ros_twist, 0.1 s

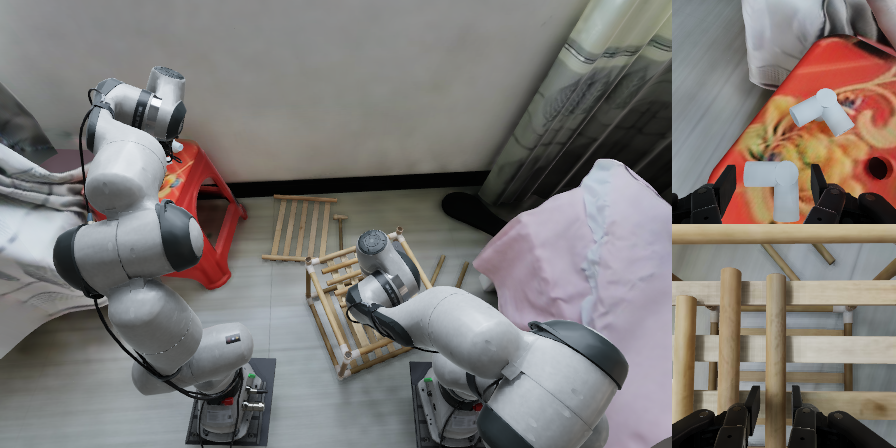R 262 -124 303, 8 -18 -98, -93 -38 0, 30. L 502 584 520, -25 43 -86, 86 50 0, 66. Camera -170 26 1345, 54 0 -84, 2 -100 2

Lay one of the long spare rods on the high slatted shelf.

right_twist: {linear: {x: 0.063, y: -0.094, z: 0.102}, angular: {x: 0.15, y: 0.19, z: 0.10}}
right_gripper: {position: 0.030}
left_twist: {linear: {x: -0.054, y: -0.012, z: 0.190}, angular: {x: 0.00, y: 0.00, z: 0.00}}
left_gripper: {position: 0.066}
